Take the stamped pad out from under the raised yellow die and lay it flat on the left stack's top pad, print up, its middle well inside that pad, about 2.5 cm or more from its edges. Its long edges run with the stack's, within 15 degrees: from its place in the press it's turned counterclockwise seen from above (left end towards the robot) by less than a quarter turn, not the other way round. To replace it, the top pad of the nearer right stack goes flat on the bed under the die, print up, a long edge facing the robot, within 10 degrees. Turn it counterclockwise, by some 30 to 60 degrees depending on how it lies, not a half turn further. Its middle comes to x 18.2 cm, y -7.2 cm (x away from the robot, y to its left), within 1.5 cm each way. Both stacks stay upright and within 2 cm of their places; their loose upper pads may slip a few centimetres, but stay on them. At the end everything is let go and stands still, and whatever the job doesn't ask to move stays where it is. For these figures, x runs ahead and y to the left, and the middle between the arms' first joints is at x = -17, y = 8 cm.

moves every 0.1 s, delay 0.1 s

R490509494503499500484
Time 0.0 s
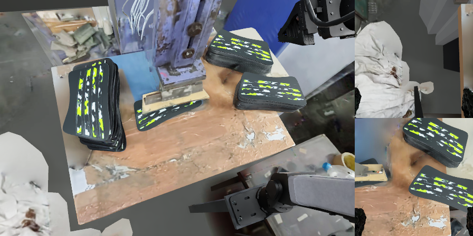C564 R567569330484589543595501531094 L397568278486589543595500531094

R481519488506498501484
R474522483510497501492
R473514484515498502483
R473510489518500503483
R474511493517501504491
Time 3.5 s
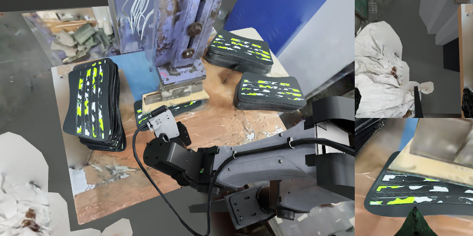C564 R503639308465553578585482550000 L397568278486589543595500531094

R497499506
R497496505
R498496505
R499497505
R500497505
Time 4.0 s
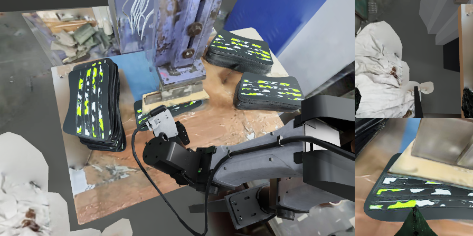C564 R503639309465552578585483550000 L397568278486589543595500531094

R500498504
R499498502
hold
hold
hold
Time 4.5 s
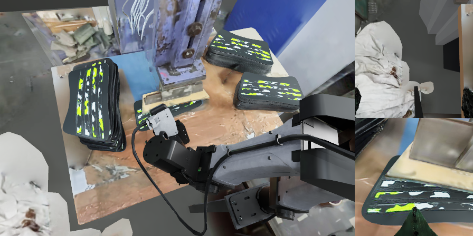C564 R503639310465551579585482549000 L397568278486589543595500531094

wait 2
R498501507
R496503512
R494504514
R490503511
R488503507499498503500
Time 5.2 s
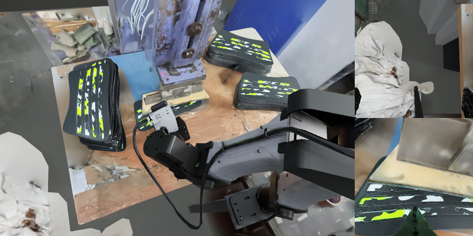C564 R504640314469550580586480546000 L397568278486589543595500531094

R487503504498497503500
R489505501498497503500
R490505500498496503500
R492506498498496502500
R492506498498497502500
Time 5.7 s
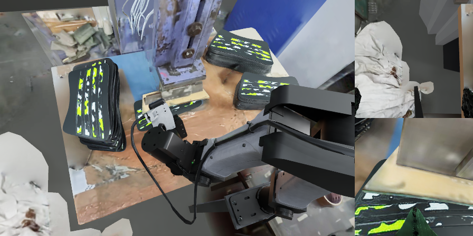C564 R502642316468550581586481546000 L397568278486589543595500531094

R493505497498497502500
R494505497498497501500
R495505496497497500500
R496505496497497500500
R496505496497497500500
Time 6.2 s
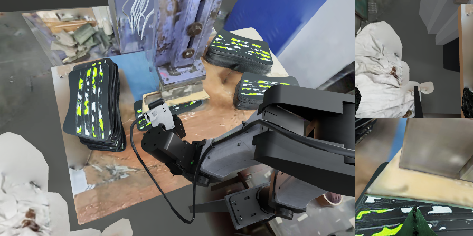C564 R502642316467549581587482546000 L397568278486589543595500531094

R496505496497497500500
R496505496497497500500
R497505497497497500500
R497504497498498500500
R497504497498498500500
R498504497
R499504497
R499504497
R500504497
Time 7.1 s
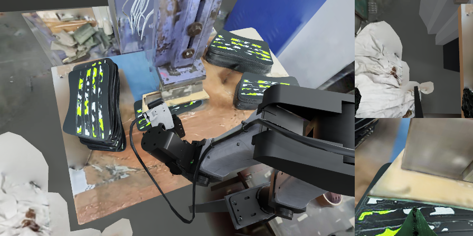C564 R501642316466549580587483547000 L397568278486589543595500531094

R500504498
R501504498
R501504498
R501504498
R501503498
R501503499
R501503499
R501503499
R500503498
R503503492
R505504487
R508504483
R511504478
R514504475499500497500
R517504476499501497500
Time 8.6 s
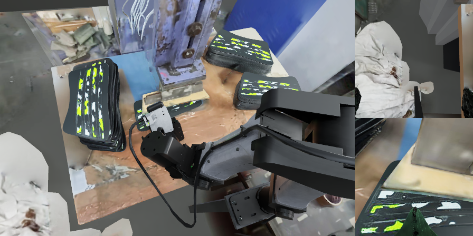C564 R500642312463548579586486549000 L397568278486589543595500531094

R520503479499502496500
R522503483500503495500
R524503486501503494500
R523503491501504494500
R522501494502504494500
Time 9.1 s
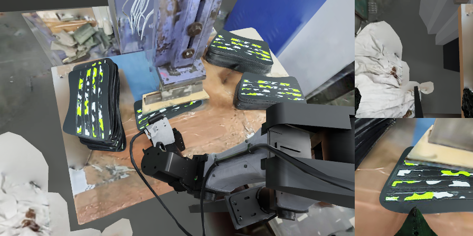C564 R500643305460549577585488551000 L397568278486589543595500531094

R523501494502504494500
R524501492503504494500
R524501492503504493500
R523501495503505493500
R523501499503505493500
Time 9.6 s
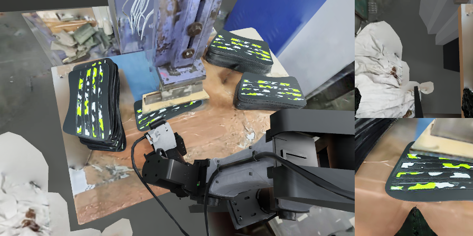C564 R501643302460550577585489552000 L397568278486589543595500531094

R522501501503505493500
R522501501503504493500
R522501501503504493500
R522501501503504493500
R519502502503504493500
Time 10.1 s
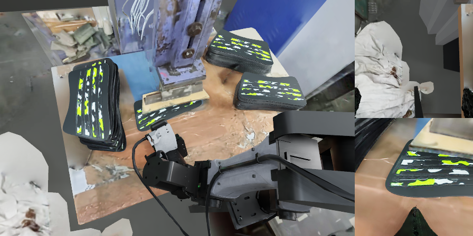C564 R502643301460550577585489551000 L397568278486589543595500531094

R518502503503504494500
R516501503503504494500
R514501503503503495500
R509501503502502496500
R506501502
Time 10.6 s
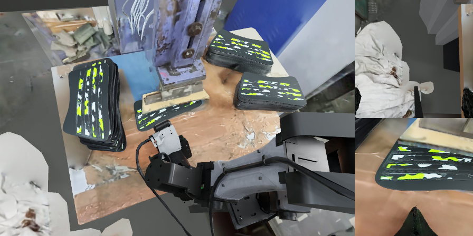C564 R506643301464550579586484549000 L397568278486589543595500531094

R502501501
hold
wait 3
R498494505500500501500
R497488510
R495487518501504508500
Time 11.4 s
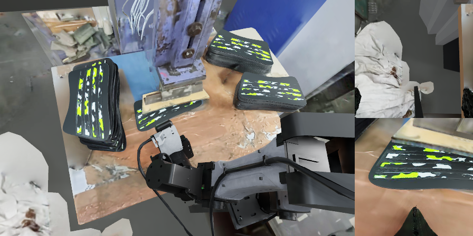C564 R507643302466550580586482548000 L397568278486589543595500531094

R492486526502508517500
R486487529503508521500
R480488530504507522500
R477491528504504519500
R475494526503501515500
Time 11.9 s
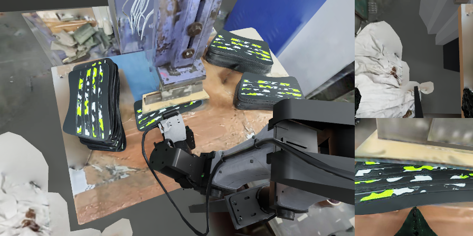C564 R509643312471546584592490537000 L397568278486589543595500531094

R475496519502499512500
R477500511501497509500
R480502505501496507500
R482505503500496506500
R483505502499496505500
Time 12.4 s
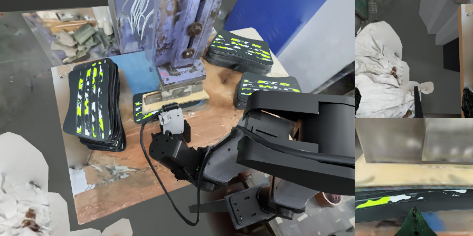C564 R507643316471541587594495534000 L397568278486589543595500531094

R485505501498496504500
R487505497498495503500
R488505494498495503500
R489505491498495503500
R492505490498496503500
R492505489498496503500
R493505487498496503500
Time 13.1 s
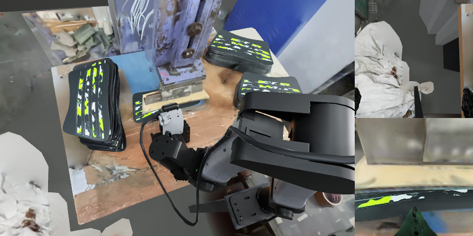C564 R507643316470539587594496534000 L397568278486589543595500531094

R494505487498496502500
R494505487497496502500
R493505490497496502500
R493505492497496502500
R493505492497496502500
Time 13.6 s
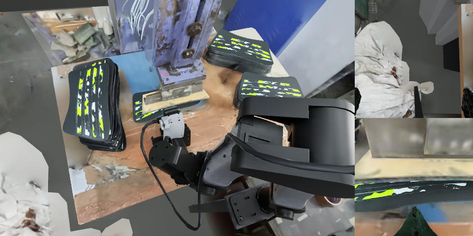C564 R507643314470539587594496534000 L397568278486589543595500531094

R493505492497496501500
R493505493497495501500
R493505493497495501500
R493505493497495501500
R493505494497496501500
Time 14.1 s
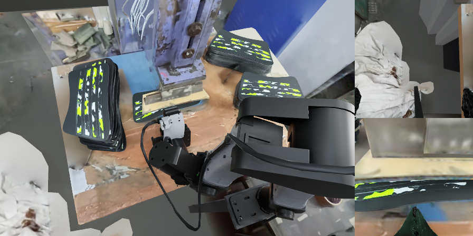C564 R507643314470539587594497534000 L397568278486589543595500531094

R493505494497496501500
R493505494497496501500
R493505494497496501500
R493505494497496500500
R493505494497496500500
R493505494497496500500
R493505494497496500500
R493505494497496500500
R493500495498496500500
R493495495498496500500
